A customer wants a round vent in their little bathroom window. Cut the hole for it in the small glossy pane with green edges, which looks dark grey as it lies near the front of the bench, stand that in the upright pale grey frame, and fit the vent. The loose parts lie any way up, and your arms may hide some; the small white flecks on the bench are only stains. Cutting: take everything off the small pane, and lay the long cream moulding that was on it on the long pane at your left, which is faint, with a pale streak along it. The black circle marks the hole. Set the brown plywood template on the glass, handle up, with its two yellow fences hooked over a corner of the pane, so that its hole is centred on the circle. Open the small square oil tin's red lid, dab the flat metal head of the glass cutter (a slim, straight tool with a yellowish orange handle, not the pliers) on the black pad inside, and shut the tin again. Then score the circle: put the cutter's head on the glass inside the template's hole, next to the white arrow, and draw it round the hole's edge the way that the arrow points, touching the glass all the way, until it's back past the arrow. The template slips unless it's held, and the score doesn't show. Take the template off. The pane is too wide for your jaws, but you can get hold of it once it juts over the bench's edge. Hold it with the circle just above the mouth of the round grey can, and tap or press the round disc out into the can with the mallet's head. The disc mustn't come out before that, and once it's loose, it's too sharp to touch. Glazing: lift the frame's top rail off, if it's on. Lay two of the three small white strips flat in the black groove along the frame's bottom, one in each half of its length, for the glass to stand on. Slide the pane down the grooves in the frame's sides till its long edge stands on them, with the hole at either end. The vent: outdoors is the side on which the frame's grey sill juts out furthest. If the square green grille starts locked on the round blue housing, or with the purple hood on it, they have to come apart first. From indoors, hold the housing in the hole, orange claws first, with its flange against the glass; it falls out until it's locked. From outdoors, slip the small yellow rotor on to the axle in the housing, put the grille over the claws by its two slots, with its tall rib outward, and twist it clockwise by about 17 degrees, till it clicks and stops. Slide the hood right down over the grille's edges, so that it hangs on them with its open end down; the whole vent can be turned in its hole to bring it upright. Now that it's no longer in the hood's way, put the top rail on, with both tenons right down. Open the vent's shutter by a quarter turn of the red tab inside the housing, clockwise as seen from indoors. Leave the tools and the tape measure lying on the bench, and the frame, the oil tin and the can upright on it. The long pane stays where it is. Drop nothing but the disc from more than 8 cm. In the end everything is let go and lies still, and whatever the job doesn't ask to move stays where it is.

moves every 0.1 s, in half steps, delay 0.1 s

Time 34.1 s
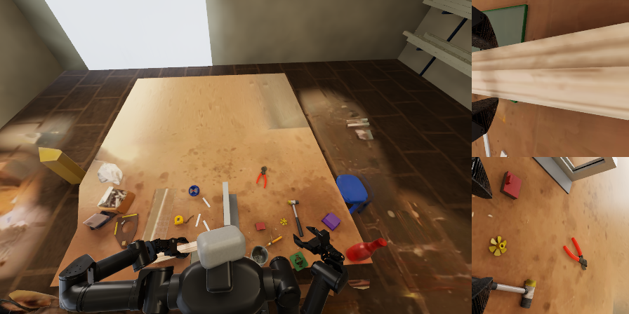C551 R589779336462556573590503544093e562761225 L415813314553583516472499596058e353695255

L365514489497472500490
L391496534495462504490
L418478577493452508490e505472509
L451456614499450506490e503478513
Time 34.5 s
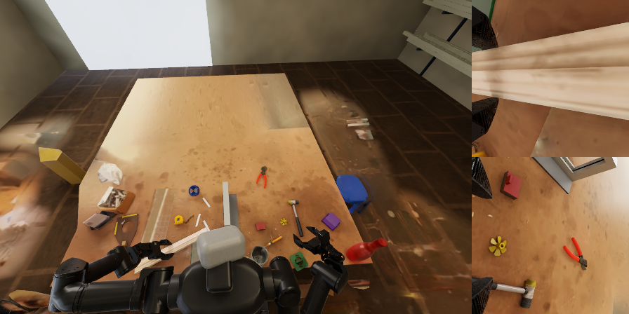C551 R589779336462556573590503544093e562761225 L392814320545585527446502584058e353688254

L464452617498452507490
L467448612499448506490
L466442613505446503490
L452456603506446501490
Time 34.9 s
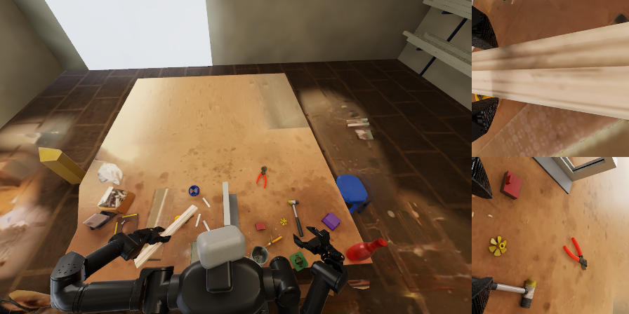C551 R589779336462556573590503544093e562761225 L383805341526588540416500555058e353689256

L439472596504444499490
L420500583504444499490
L410520576503446497490
L410542558500454497490
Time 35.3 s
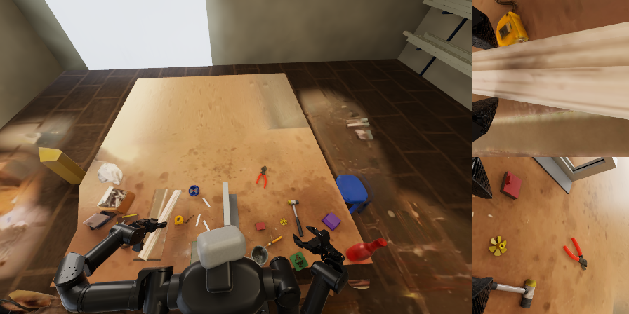C551 R589779336462556573590503544093e562761225 L366806357507588548401499517058e353700258

L423544555505460496490
L458548534503476497490
L487550516503492497490
L502540509
